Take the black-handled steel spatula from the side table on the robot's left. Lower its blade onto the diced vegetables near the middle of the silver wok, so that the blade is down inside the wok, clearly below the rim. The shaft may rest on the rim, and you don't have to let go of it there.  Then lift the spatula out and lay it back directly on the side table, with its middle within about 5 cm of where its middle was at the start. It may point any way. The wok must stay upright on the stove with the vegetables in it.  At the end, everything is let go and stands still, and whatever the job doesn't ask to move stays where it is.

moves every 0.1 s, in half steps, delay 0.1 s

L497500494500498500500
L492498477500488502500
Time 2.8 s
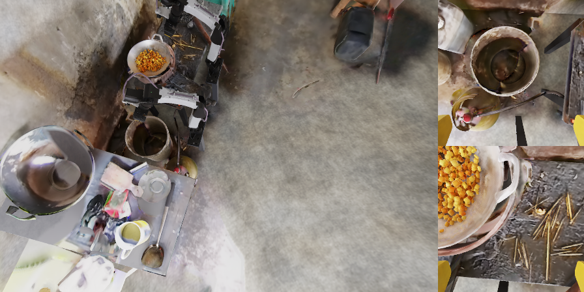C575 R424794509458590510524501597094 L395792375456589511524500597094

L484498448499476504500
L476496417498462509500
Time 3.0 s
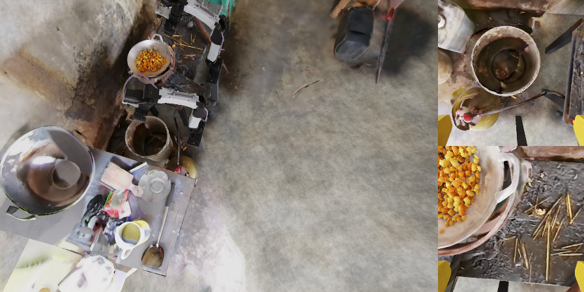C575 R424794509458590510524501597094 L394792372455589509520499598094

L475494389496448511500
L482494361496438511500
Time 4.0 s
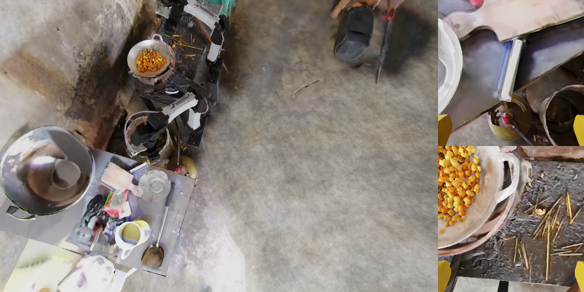C575 R424794509458590510524501597094 L409787304459576449424503565094

L633488377490426510500
L627490398489436508500
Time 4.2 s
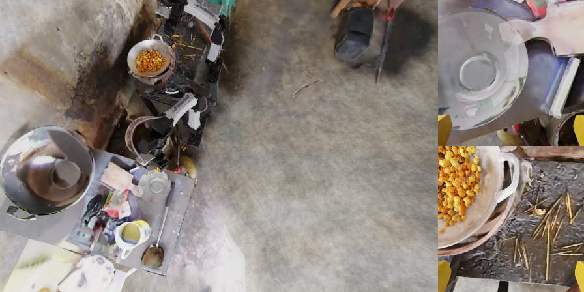C575 R424794509458590510524501597094 L420786293469573439412503548094

L613492421491446506500
L591494444493458505500
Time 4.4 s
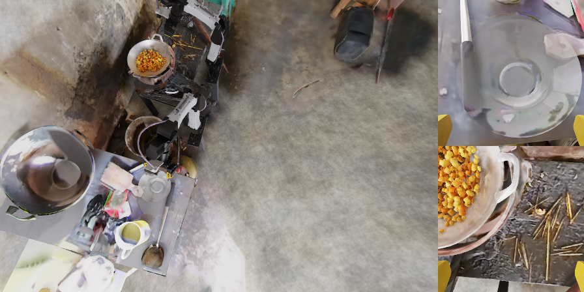C575 R424794509458590510524501597094 L430785286478571433406502533094

L560496464494472503500
L531498480496484503500
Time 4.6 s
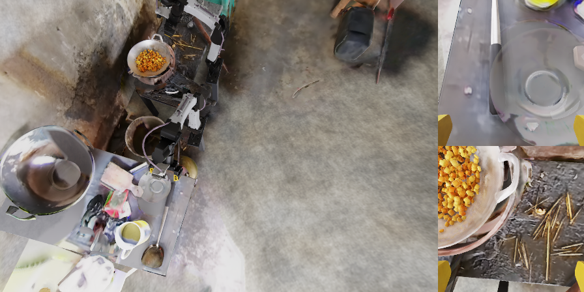C575 R424794509458590510524501597094 L436784283484569430403502524094

L512500490498492500500
L507500493
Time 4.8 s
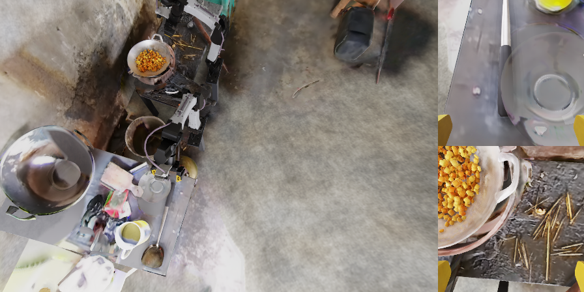C575 R424794509458590510524501597094 L437784283485569429403502523094

L507500493
L507500493
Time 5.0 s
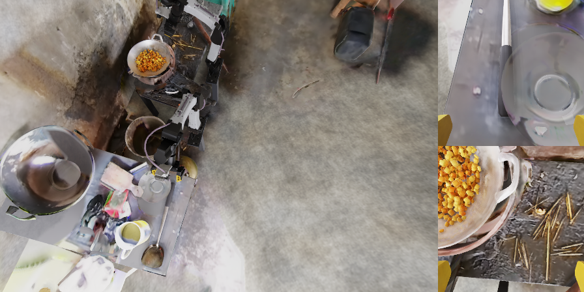C575 R424794509458590510524501597094 L437784283485569429403502522094

L507500493
L505500495
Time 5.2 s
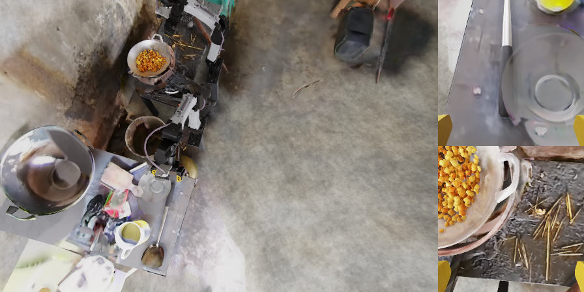C575 R424794509458590510524501597094 L437784282485569429402502522094

L504500497
hold
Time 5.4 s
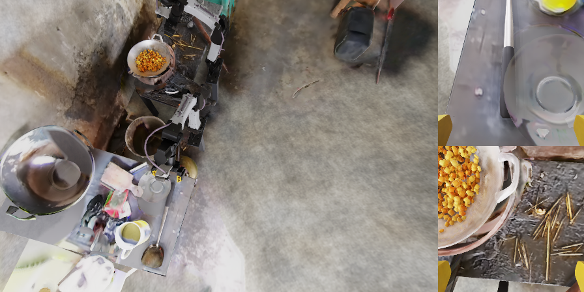C575 R424794509458590510524501597094 L438784282486569429402502521094

hold
hold
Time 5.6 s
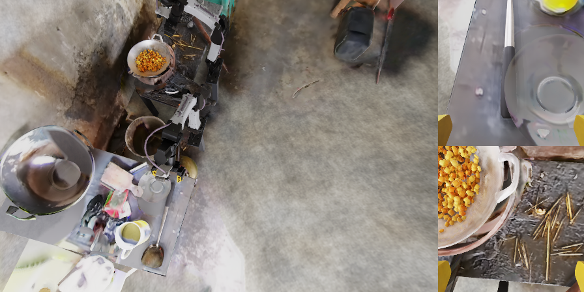C575 R424794509458590510524501597094 L438784282486569429402502521094

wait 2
L495502472500500500460
L491506445500500500460
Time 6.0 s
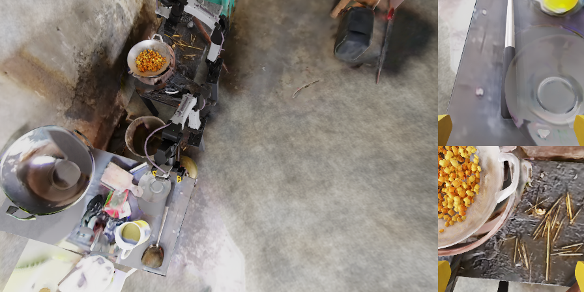C575 R424794509458590510524501597094 L438785281486569429402502520073

L486508425500502500460
L483498422496502503478
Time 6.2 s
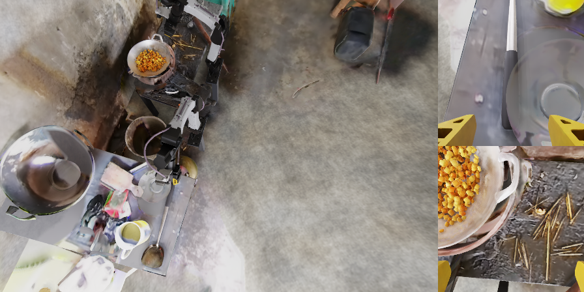C575 R424794509458590510524501597094 L437789274488571430402502519043

L479488425493504503490
L479484425493506503500
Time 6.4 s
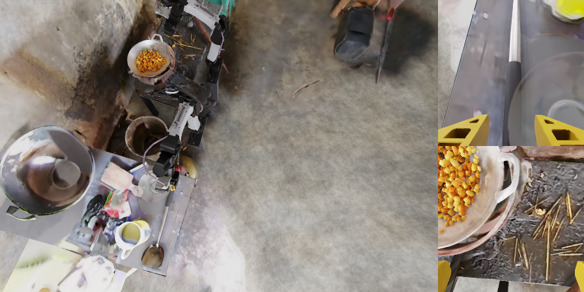C575 R424794509458590510524501597094 L437790268489570430402502517034

L479490425494508501500
L477492423494508501500
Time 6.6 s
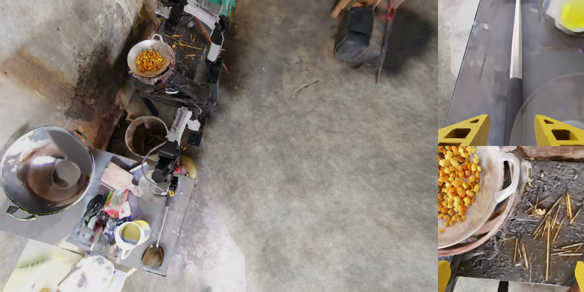C575 R424794509458590510524501597094 L436791261490570429401502517034

L475496423494508501500
L473496424494508503500
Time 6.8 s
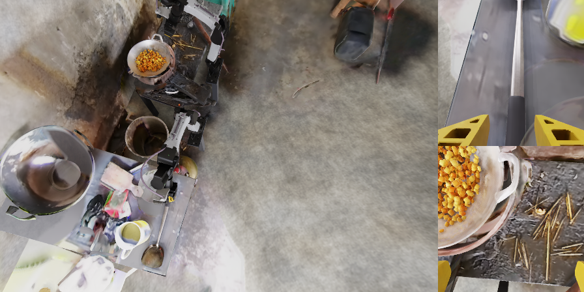C575 R424794509458590510524501597094 L435792254490570429401502517034

L476500425494508503500
L476502425494508503500
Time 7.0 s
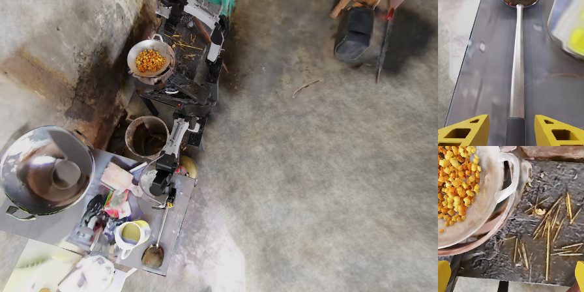C575 R424794509458590510524501597094 L433794248490570429401502517034

L476506425494510501500
L476510425494510501500
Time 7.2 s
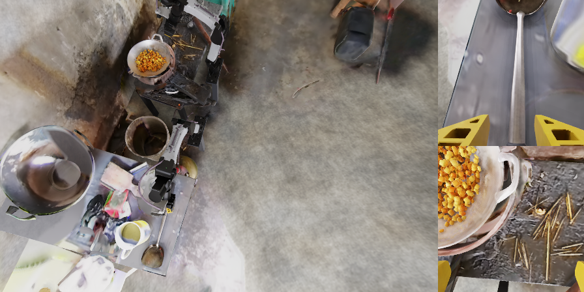C575 R424794509458590510524501597094 L432796241489570429401502517034

L476516427494510501500
L477520431494508501500
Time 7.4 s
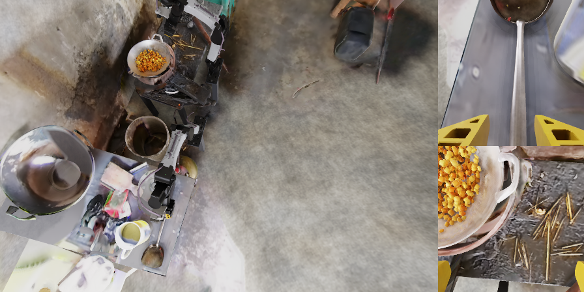C575 R424794509458590510524501597094 L431799235489570429401502517034

L481508455494508501500
L481510465494508503500
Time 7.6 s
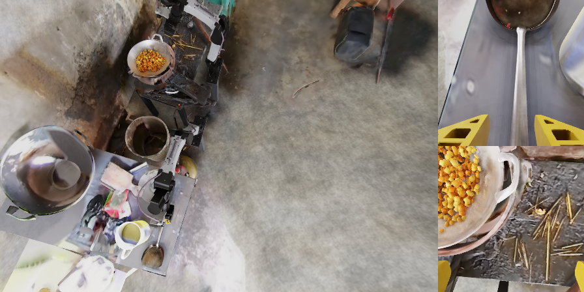C575 R424794509458590510524501597094 L430803230489570429401502517034

L483506467493508503500
L483508467493508503500
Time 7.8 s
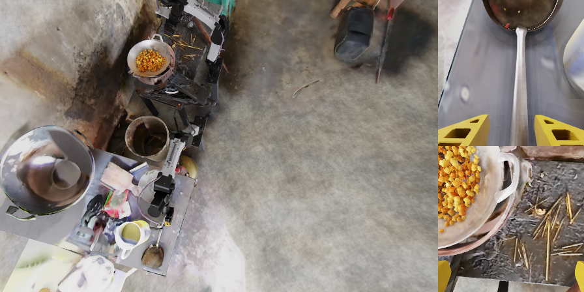C575 R424794509458590510524501597094 L430804228489568428401502517034

L485508476496508501500
L486508482496508501500
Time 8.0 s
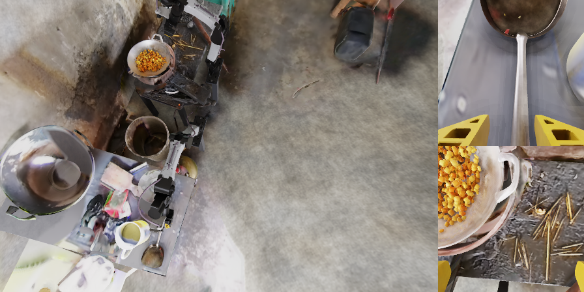C575 R424794509458590510524501597094 L429807226489569428401502517034

L485504485496508501500
L485504487496508501500
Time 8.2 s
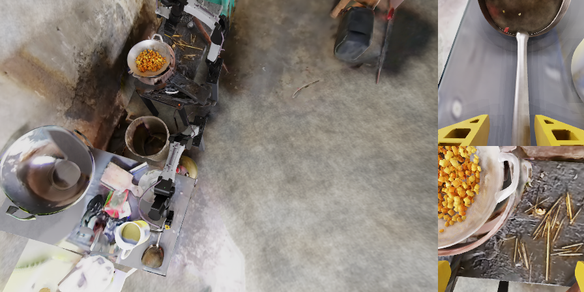C575 R424794509458590510524501597094 L429807224489567427401502517034

L488514490500508500500
L488518490502508500500
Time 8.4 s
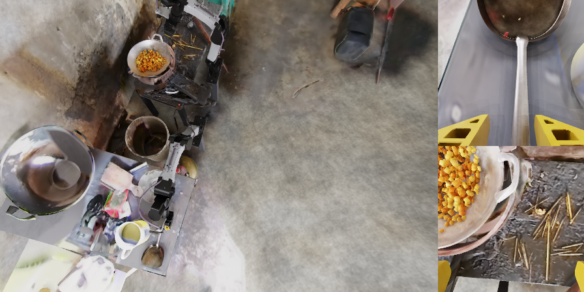C575 R424794509458590510524501597094 L429808223489567427401502517034

L488520490502508500500
L488518490502508500500
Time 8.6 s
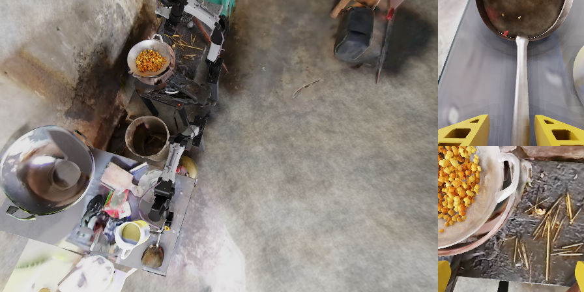C575 R424794509458590510524501597094 L429810223489568427402502517034

L488512490500508500500
L489504494500508500500
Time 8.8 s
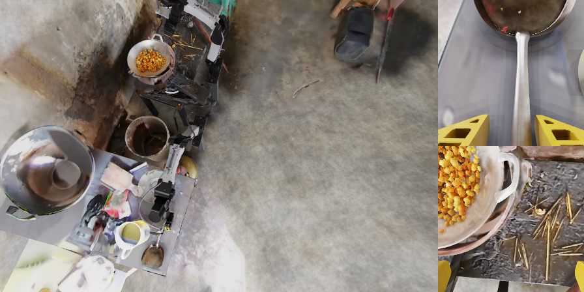C575 R424794509458590510524501597094 L429812222489568428402502517034

L489498496498508500500
L489498496498508500500
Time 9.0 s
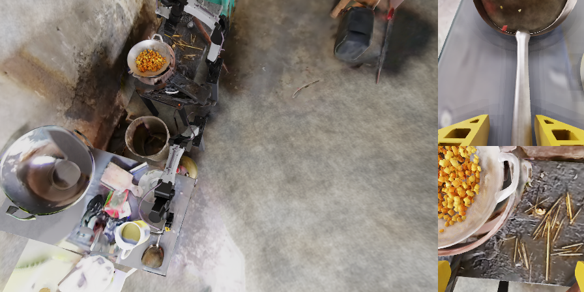C575 R424794509458590510524501597094 L429812222489568428402502517034

L489500496498508500500
L489500498500508500500
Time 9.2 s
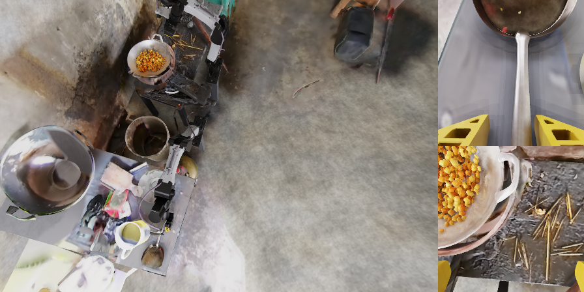C575 R424794509458590510524501597094 L428811222489568427402502517034

L490502500500508500500
L492502500500506500500
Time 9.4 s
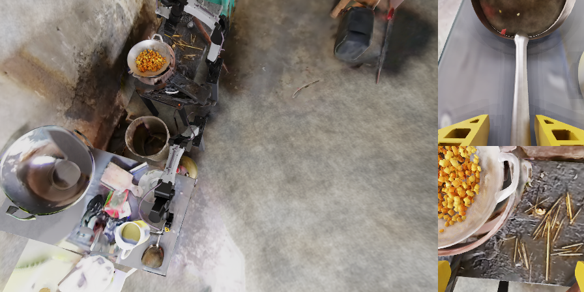C575 R424794509458590510524501597094 L428811222488568427402502519034

L494500499
L496500499
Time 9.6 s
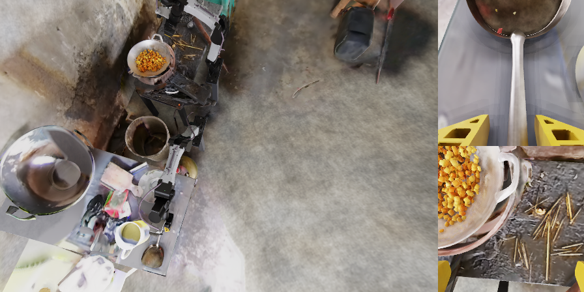C575 R424794509458590510524501597094 L428812222487568428402502520034

hold
hold
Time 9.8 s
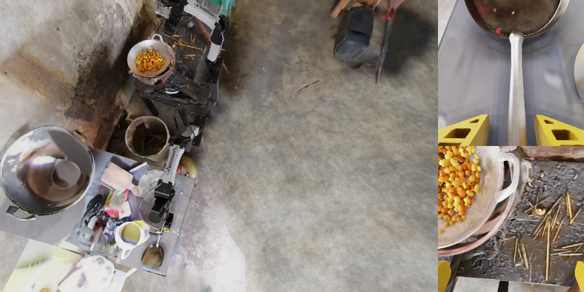C575 R424794509458590510524501597094 L427812222487568428402502520034

L498498498500500500466
L498498500500500500466
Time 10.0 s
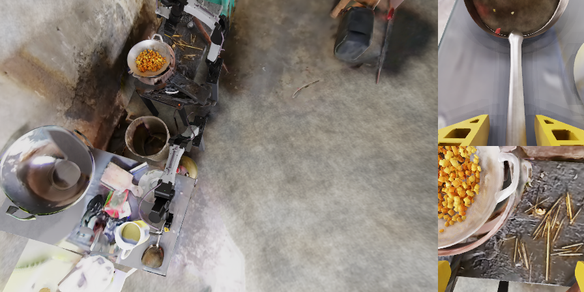C575 R424794509458590510524501597094 L427812222486568428402502521015

L500498500500500500486
L500498500500500500485
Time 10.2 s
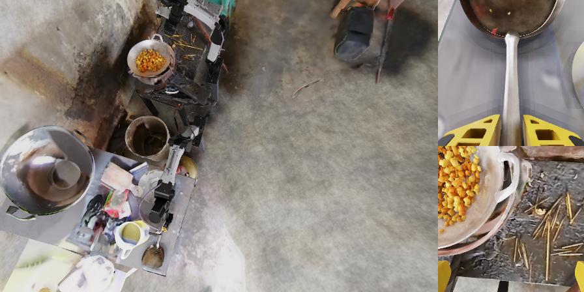C575 R424794509458590510524501597094 L427812222486568428402502521016

L500498500500500500485
L520496498
L538492495500502500490
L556480495498502500490
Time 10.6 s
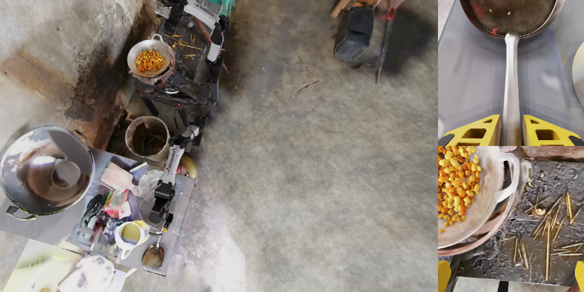C575 R424794509458590510524501597094 L428812221484568428403501522016

L571466497496502501490
L563440508492500501490
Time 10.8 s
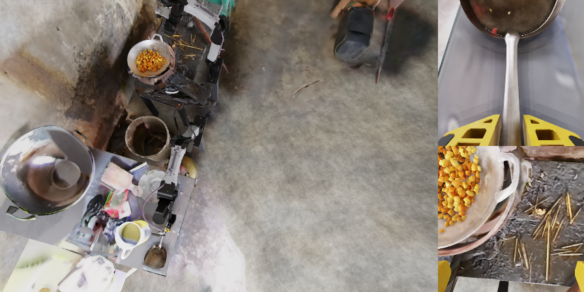C575 R424794509458590510524501597094 L434812220485568429402501522016

L549412523488500502490
L529380545484500503490
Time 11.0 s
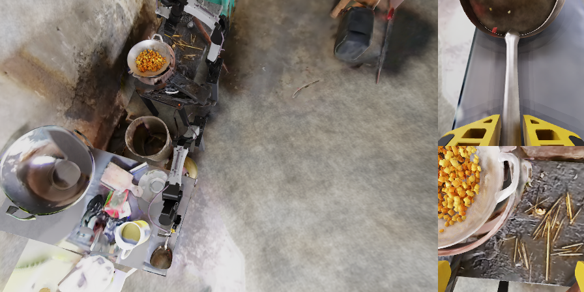C575 R424794509458590510524501597094 L439812220486569429402501521016

L521348565480498504490
L514354552478500504490
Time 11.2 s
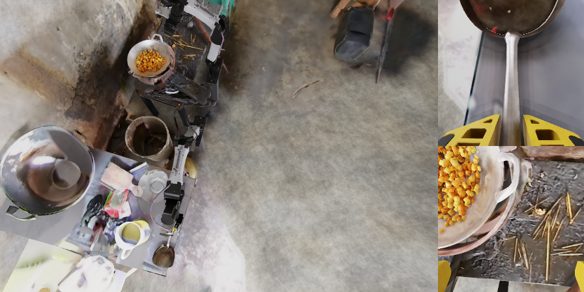C575 R424794509458590510524501597094 L440809224486571431402501521016

L512348563472498505490
L514354575472496505490
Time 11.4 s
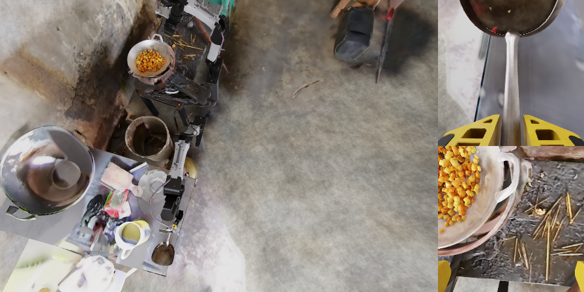C575 R424794509458590510524501597094 L441800227486567427402501521016

L514360597474494505490
L514360605472492505490
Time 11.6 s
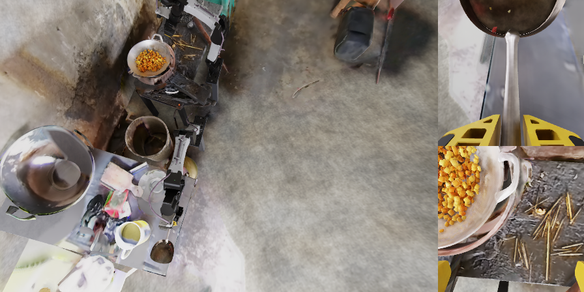C575 R424794509458590510524501597094 L442793233485565425402502520016

L512370608472490505490
L514382607472488505490
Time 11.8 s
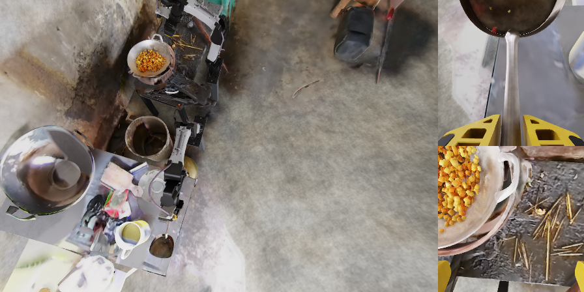C575 R424794509458590510524501597094 L443784240486560421402502519016

L509416578479490506490
L501444549485494505490
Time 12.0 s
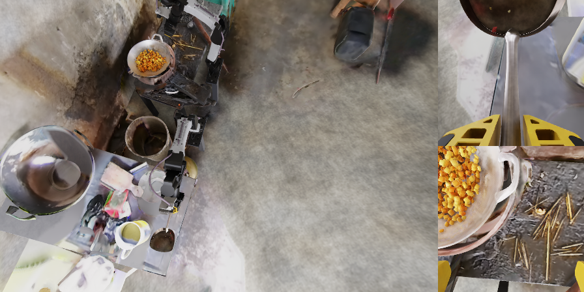C575 R424794509458590510524501597094 L444777247487556418401502517016

L499468525491496504490
L497482519496496503490
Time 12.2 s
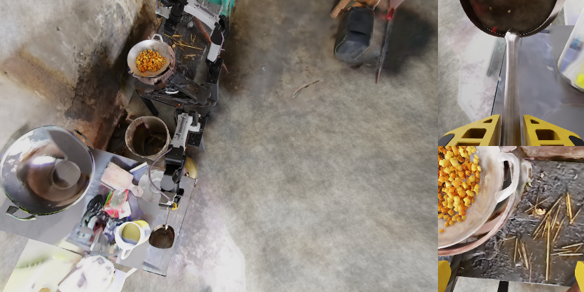C575 R424794509458590510524501597094 L444776248487555417401502517016

L497478519494496503490
L497476519494496503490
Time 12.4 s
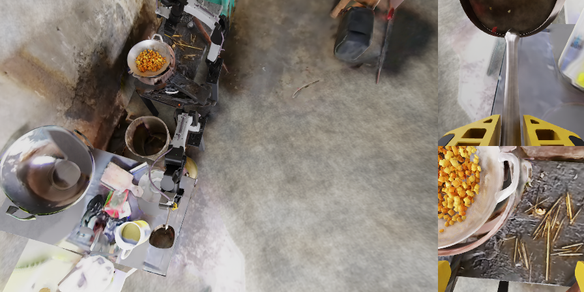C575 R424794509458590510524501597094 L444776248488555417401502516016

L497478519494498503490
L501476514494498501490
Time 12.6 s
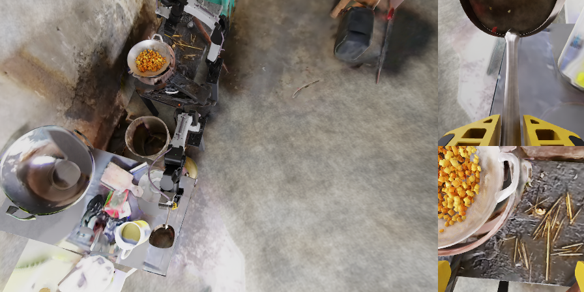C575 R424794509458590510524501597094 L444776249488555417401502516016

L502480510
L501490504
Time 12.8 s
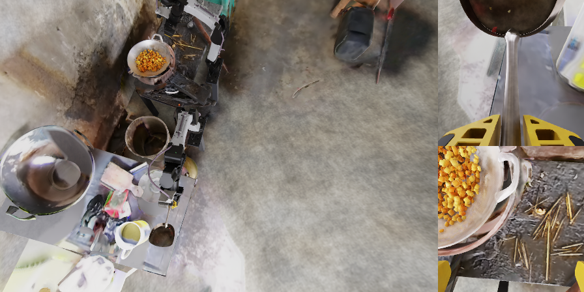C575 R424794509458590510524501597094 L444774250488553416401502515016

hold
hold
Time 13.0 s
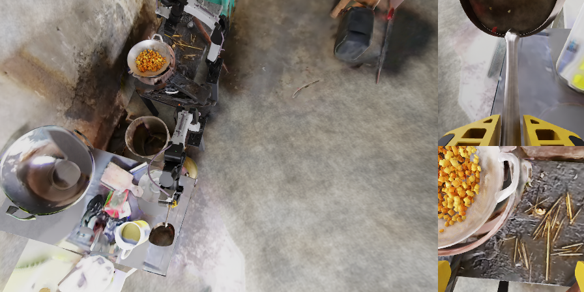C575 R424794509458590510524501597094 L444773250488553416401502515016

hold
L484500525500506500490
L469498551498510500490
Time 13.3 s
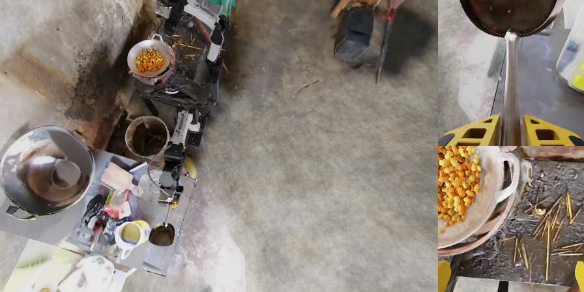C575 R424794509458590510524501597094 L444774250488553416401502515016

L461494571498514500490
L460486577496516501490
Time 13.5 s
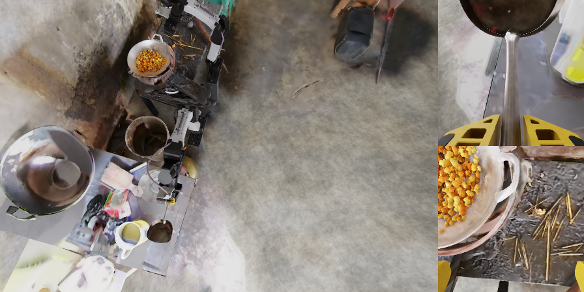C575 R424794509458590510524501597094 L440774256485553417402502519016

L462488577498516500490
L461498573500516500490
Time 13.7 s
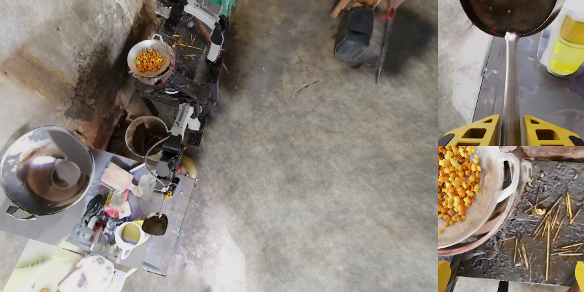C575 R424794509458590510524501597094 L437772263481551416403502523016

L461506571502518500490
L461510573504518499490
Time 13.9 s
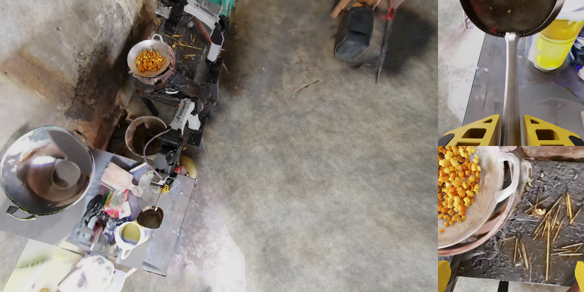C575 R424794509458590510524501597094 L433770269477550417404502528016

L461510573504518499490
L461510575504520499490
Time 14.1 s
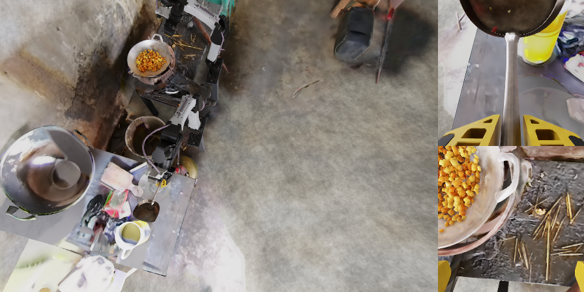C575 R424794509458590510524501597094 L430770276472550418405502533016

L464510576504520499490
L463510574504522499490
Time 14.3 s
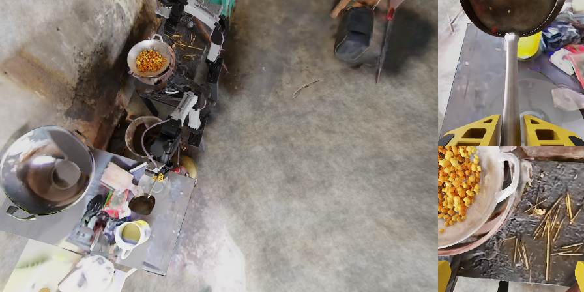C575 R424794509458590510524501597094 L427770282468549419407502538016

L463510574504524499490
L461512575504524497490
